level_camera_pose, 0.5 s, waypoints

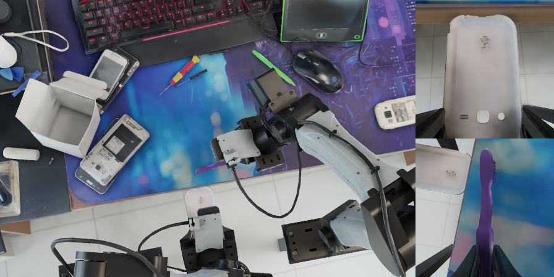R 59 1059 198, -51 84 -19, -36 -1 93, 12. L -4 1126 53, -12 79 60, 98 1 18, 60. Camera 1121, 0 98 22, 100 0 0
R515765300449584481464499593012 L499782263488579560598501518060

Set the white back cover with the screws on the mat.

R516763303447583485473501596000 L499782263488579560598501518018
